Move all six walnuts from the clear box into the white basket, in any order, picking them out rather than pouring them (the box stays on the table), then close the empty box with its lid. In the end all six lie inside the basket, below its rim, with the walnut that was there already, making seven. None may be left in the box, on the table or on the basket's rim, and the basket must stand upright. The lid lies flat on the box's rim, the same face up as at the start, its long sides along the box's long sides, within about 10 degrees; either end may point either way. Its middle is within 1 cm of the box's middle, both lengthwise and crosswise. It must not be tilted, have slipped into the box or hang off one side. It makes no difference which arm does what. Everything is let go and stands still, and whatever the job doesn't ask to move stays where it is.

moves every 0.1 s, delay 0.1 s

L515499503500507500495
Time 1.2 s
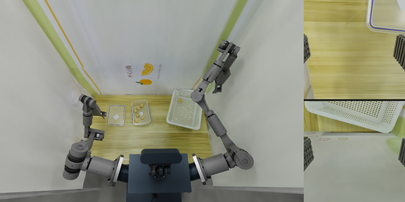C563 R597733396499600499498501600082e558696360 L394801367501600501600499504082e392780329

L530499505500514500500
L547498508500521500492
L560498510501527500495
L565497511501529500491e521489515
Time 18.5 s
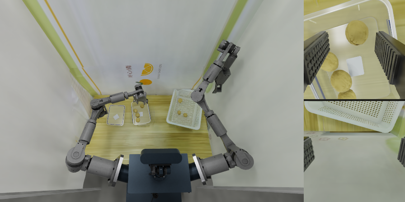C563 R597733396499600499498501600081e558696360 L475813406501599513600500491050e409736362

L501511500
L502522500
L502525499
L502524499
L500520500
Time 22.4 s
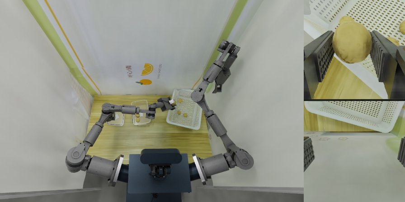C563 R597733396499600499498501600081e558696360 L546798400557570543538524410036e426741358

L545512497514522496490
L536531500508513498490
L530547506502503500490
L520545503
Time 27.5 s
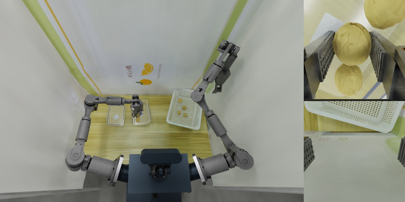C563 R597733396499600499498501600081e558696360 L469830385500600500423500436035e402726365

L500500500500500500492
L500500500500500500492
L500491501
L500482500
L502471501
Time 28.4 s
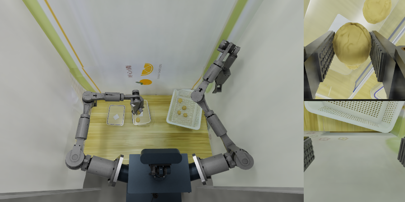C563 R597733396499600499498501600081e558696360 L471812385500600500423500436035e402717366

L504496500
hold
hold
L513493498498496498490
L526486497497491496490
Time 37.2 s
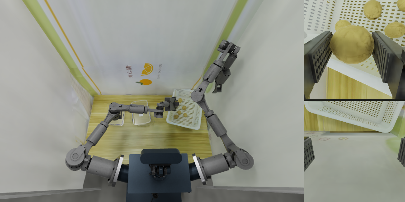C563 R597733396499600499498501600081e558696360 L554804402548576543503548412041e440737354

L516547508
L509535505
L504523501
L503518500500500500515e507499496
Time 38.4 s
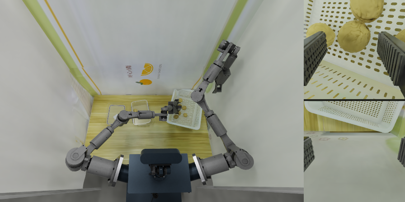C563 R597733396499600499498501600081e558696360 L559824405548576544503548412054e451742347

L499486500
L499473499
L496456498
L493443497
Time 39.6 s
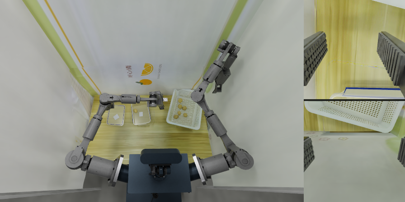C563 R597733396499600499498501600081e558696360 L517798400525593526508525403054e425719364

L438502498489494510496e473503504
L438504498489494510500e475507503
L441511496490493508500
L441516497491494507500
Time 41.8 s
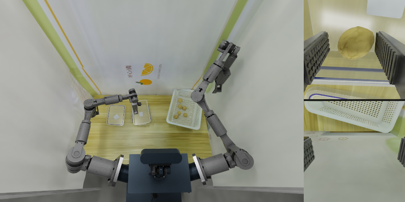C563 R597733396499600499498501600081e558696360 L463829396501600501521501402050e398736362

L499502500499500501477e503505498
L500500500500500500485e500505498
L501500499500500499490
L500500500500500500490
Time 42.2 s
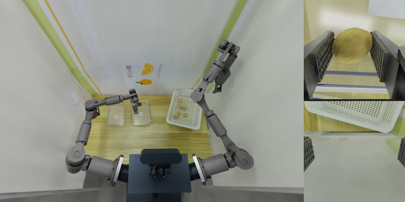C563 R597733396499600499498501600081e558696360 L463830396500600501521501402038e399738361

L500500500500500500490
L500491500
L500482500
L502471501
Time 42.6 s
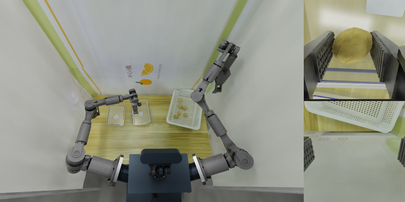C563 R597733396499600499498501600081e558696360 L463827395500600500521500402038e399735362

L504462501
L508464502
L510469502
L506483501
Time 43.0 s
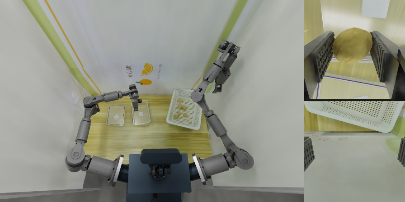C563 R597733396499600499498501600081e558696360 L465813396500600500521500402038e399730364

L502495501e502503499
Le502505499
hold
hold
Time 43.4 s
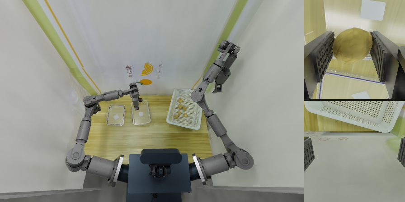C563 R597733396499600499498501600081e558696360 L466810396500600501521501402038e400729364

hold
L514497499501501497490
L527493498503503493490
L544489496505505489490
L556486495506506486490
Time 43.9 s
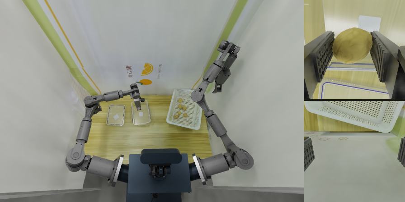C563 R597733396499600499498501600081e558696360 L477808395510599505517503402038e402730364

L560485494506506485490
L561485494506506485490e515518495
L562488493506506485490e519522493
L564491491505506485490
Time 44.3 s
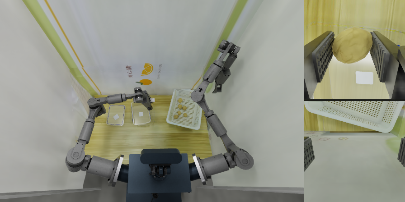C563 R597733396499600499498501600081e558696360 L505801394534593514510511401038e408735363

L562494492505506487490
L562497493506506487490
L563498493506505487490
L563499492505505488490e531519486
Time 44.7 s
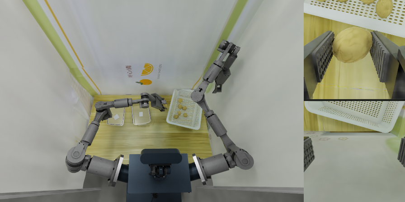C563 R597733396499600499498501600081e558696360 L529798393551584518504518402038e417741360

L562504492505506487490e530521483
L562509492505506486490
L549528496503503492490
L539545499501501497490
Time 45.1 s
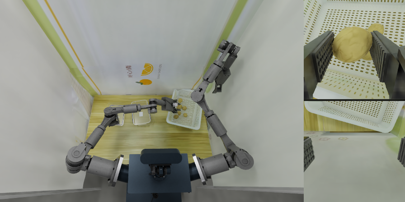C563 R597733396499600499498501600081e558696360 L556801391568571520501526404038e429748354

L525542500
L512536500e519503489
L507528500500500500515e513499494
L503523501500500501515
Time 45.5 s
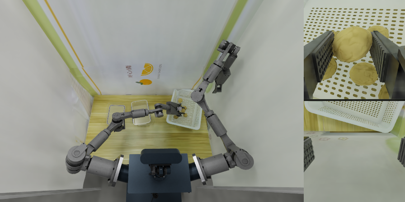C563 R597733396499600499498501600081e558696360 L565818392569569520501527404039e441753347

L501512500500500501513
L501502499
hold
hold
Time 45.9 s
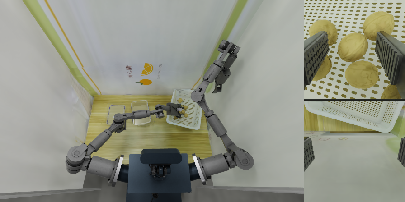C563 R597733396499600499498501600081e558696360 L566823392569570520501527404051e443753346

hold
hold
L496486499499499501500
L491473498498498502500
L480459497498496504500
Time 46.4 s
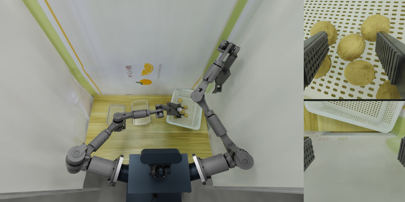C563 R597733396499600499498501600081e558696360 L564817391567571520502525403051e440749349

L471449495497494506500
L460461494494489511505e484464524
L451477492491484517505e496462519
L445486491491483519509
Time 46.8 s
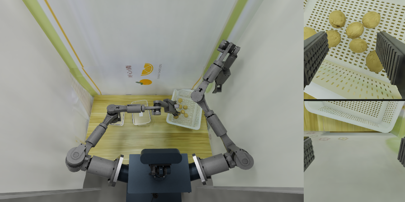C563 R597733396499600499498501600081e558696360 L549803388553582522513517402052e434740357

L442491488490483518507
L441493488490483518509
L441494488490482518507
L440494487490482518509
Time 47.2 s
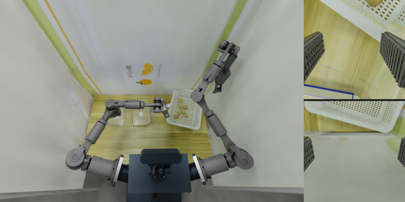C563 R597733396499600499498501600081e558696360 L523800382521596517537508407061e433729360

L440494488489483518507
L442495488489483518509
L444496488490483517506
L459497491493488512506
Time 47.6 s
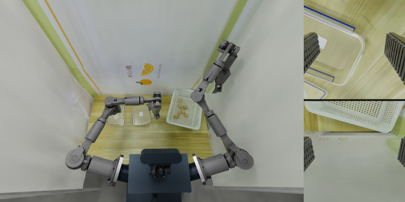C563 R597733396499600499498501600081e558696360 L496798375491600501559506419069e433724362

L472498495496492508500
L486499498498496504500
L498500500
hold
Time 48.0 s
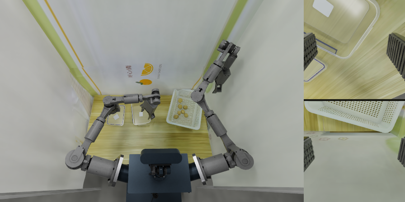C563 R597733396499600499498501600081e558696360 L486797373481598493566508425072e431724362

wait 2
R499499500500499501500e499498499
R497497501501496502500e497492497
R493494502502493504500e494484494
R489491502503489506500e492476491
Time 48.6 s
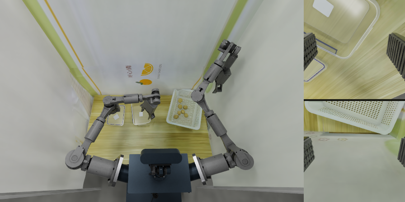C563 R596732397497600500494500600081e557693359 L486797373481598493566508425072e431724362

R486490501504485506500e490470487
R482490500504483507500e488466483
R477490498504480507500e489462480
R474490496503477507500e489461477
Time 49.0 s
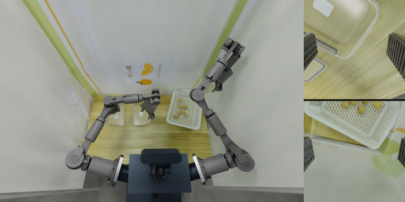C563 R590729397487599503471494595081e553681353 L486797373481598493566508425072e431724362

R472491494503475506500e490460474
R471492491504473504500e490462471
R469494488503472503500e490464469
R469495487503472502500e492467469
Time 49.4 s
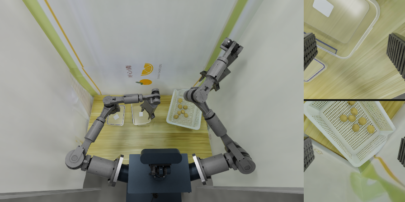C563 R577726393479598500433486573081e549663340 L486797373481598493566508425072e431724362

R471495486503472501500e493471470
R474496486503473500500e495475472
R477497487503476499500e496479474
R482498489502480498500e497484478
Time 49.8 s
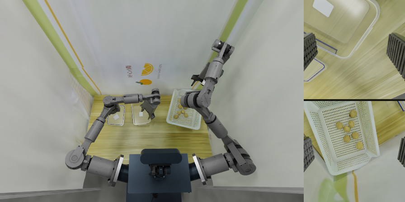C563 R568725388480598496412484544081e547653330 L486797373481598493566508425072e431724362

R487498491501485499500e498489484
R492498495501492500500e499493490
R497499498e499497495
hold
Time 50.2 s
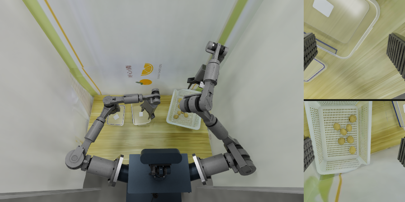C563 R563724384482598495405484527081e546649324 L486797373481598493566508425072e431724362

hold
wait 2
L499500501e499502500
L498503504500499498500e494510500
L497506508501497495500e487519499
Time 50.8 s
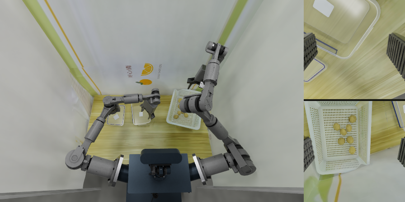C563 R563724384482598495405484527081e546649324 L486798373482598493567507426072e429727362

L493508511501496494500e480529498
L488509516502493492500e475536495
L482511522503490491500e469541492
L473513526503486491500e466545488
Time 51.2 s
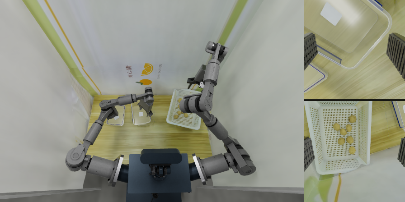C563 R563724384482598495405484527081e546649324 L481801381494600497574503433072e420740359

L462514529504483491500e464547483
L450516530505480492500e462546478
L439518528504477494500e463544474
L430519524504475497500e466539472
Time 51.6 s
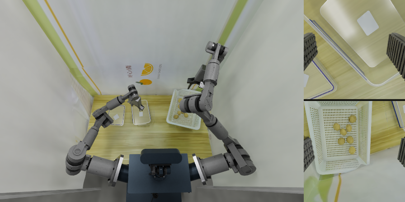C563 R563724384482598495405484527081e546649324 L459807394504600506591498458072e406758351

L426519518503475499500e469534471
L427517511502477500500e473529472
L434515504502481501500e477523475
L449512500501485501500e482517480
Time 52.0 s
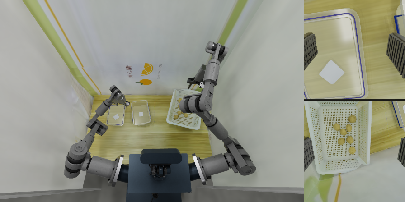C563 R563724384482598495405484527081e546649324 L432813400502599511599499487072e395770341

L469508498500491500500e490510488
L488503498500497500500e496504494
L497501499
hold
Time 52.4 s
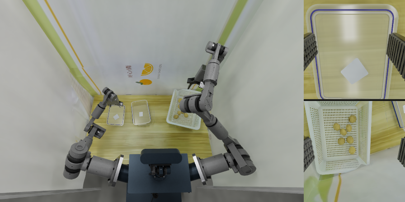C563 R563724384482598495405484527081e546649324 L421816399500599512600500498072e391774336

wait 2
L500507509502500500500
L500513518504500500500
L499520526505499500500
L500526534507500500500
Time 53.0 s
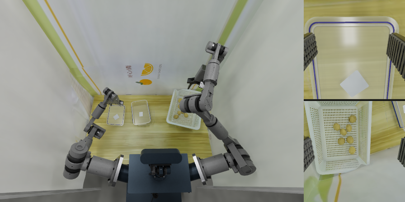C563 R563724384482598495405484527081e546649324 L421819405501599517600500498072e391774336

L499525526506500500500
L499522516503500500500
L499520508
L499517502
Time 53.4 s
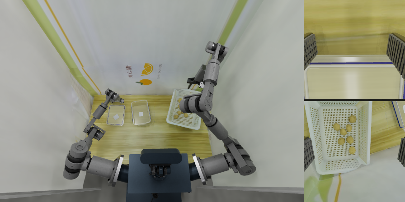C563 R563724384482598495405484527081e546649324 L421829416501597524600500498072e390776334

L500509500
L500503499
hold
hold
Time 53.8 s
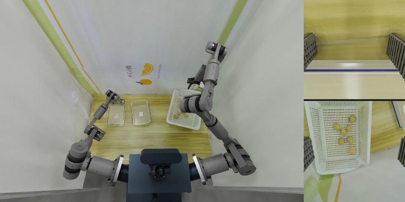C563 R563724384482598495405484527081e546649324 L421833416501597524600500498072e391776333

L499501500
L499502500
hold
L500502500
L500502500
L500501500
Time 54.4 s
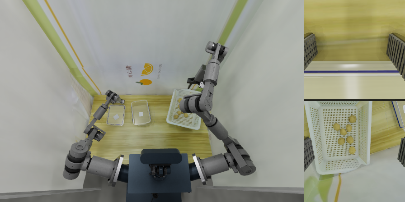C563 R563724384482598495405484527081e546649324 L421833416501597524600500498072e391776333

hold
hold
L500499500
L500498499
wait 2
L499499494497500500500
L499498487495500501500
L500499482489501501500
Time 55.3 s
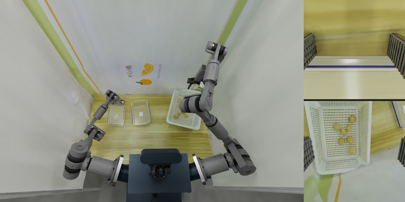C563 R563724384482598495405484527081e546649324 L420833413500598521600500498073e391776334

L500501477483502501500
L501499474488503501500
L501498471493503500500
L501500466496502500500
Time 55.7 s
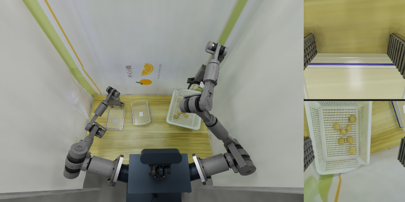C563 R563724384482598495405484527081e546649324 L420833403499600502600501494073e393774337

L500500464500503500500
L500502462500503500500
L499502463500503500500
L500501471
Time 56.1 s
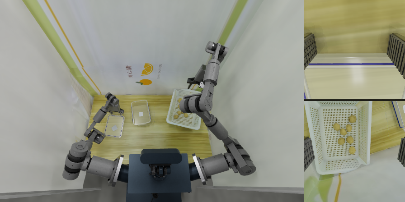C563 R563724384482598495405484527081e546649324 L421833387500600501600500490073e390780328

L500501478499501500500
L500494491
L501488502
L501483502
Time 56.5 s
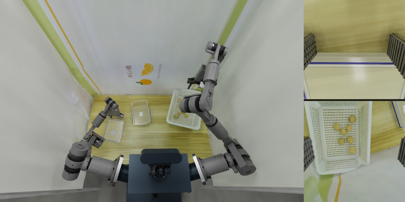C563 R563724384482598495405484527081e546649324 L421832380499600499599501488073e390783324

L500481500
L500489501
L500497501
hold
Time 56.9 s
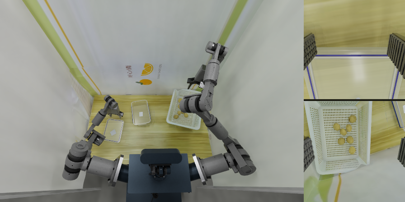C563 R563724384482598495405484527081e546649324 L422827380500600500599500488073e390781326

hold
L500500500501501500500e500501499
L499499499501503500500e500501498
L498498497500506500500e501501499
L498497497500509500500e502502498
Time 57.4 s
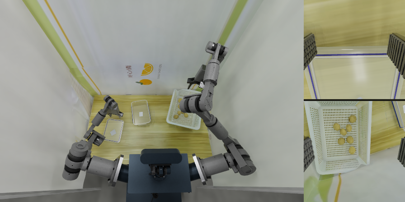C563 R563724384482598495405484527081e546649324 L421826380500600500599501485073e390782326

L498497497501511500500e503503497
L497496496501513500500e503503496
L496495494500515500500e503504495
L495495493501517500500e504504494
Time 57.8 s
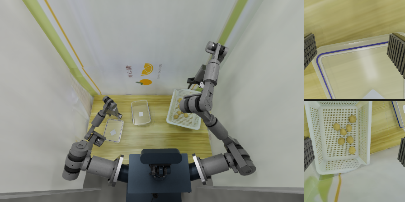C563 R563724384482598495405484527081e546649324 L420825378499600501594501466073e391783324

L495495493501518500500e504505493
L494495491501519501500e504505493
L493494491501520501500e504505493
L493494490500520500500e505505493
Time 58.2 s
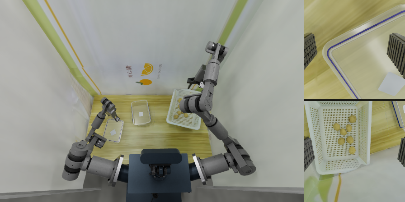C563 R563724384482598495405484527081e546649324 L417822374499600502580502440073e393785322

L493494489500520500500e505505492
L492495489500521500500e505506491
L491495488500521500500e505506491
L491496487500520500500e505506491
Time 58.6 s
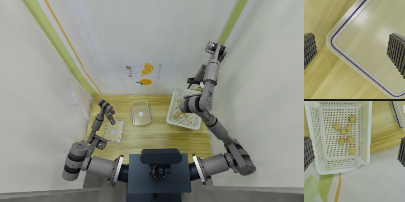C563 R563724384482598495405484527081e546649324 L414820369499600502556502417073e395787319

L491496487500520500500e504505491
L491496487500519500500e504505491
L492497486500518500500e505505491
L492497486500517500500e505504492
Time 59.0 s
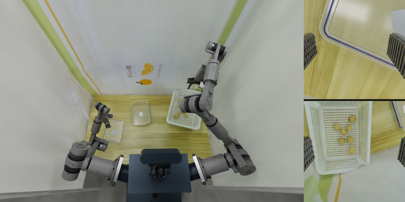C563 R563724384482598495405484527081e546649324 L409818362499600502525502403073e397789315

L492497487499516500500e504504493
L493498488499515500500e504503494
L494498488500513500500e504503493
L495499489500511499500e503503493
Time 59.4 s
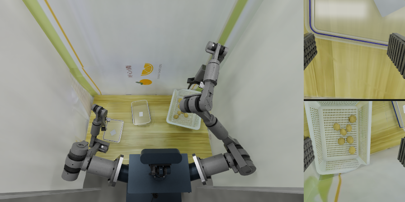C563 R563724384482598495405484527081e546649324 L406817357499600501501501400073e399791312

L496499491499510499500e503502495
L497499493499508500500e502502497
L498499495500505500500e501501497
L498500497e501501497
